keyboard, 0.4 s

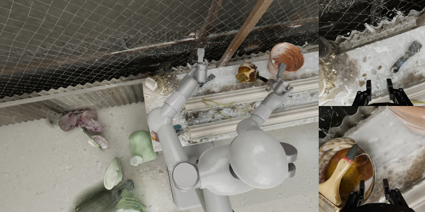R 758 1268 580, 1 78 63, 92 24 -31, 33. L 246 1132 547, 7 90 44, 100 -4 -7, 28. Camera 1357, 1 96 27, 100 -1 0

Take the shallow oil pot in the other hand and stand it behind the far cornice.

R> r25 s21
